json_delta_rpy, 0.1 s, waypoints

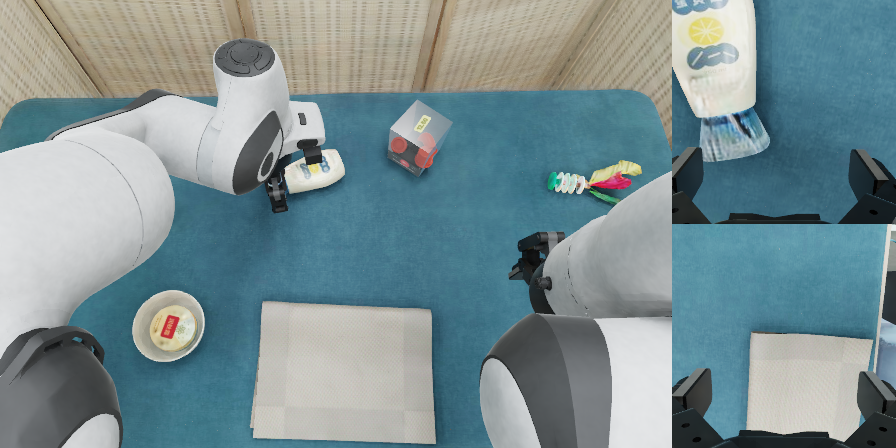R 342 -239 331, 4 -1 -100, -100 -2 -4, 85. L 620 78 98, 0 0 -100, -98 -21 0, 85. Camera 236 -24 863, 38 0 -93, 1 -100 1

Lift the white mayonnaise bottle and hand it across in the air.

{"left": {"position": {"x": 38.4, "y": -25.5, "z": -3.4}, "rotation": {"roll": 0.4, "pitch": 0.4, "yaw": 3.8}}}
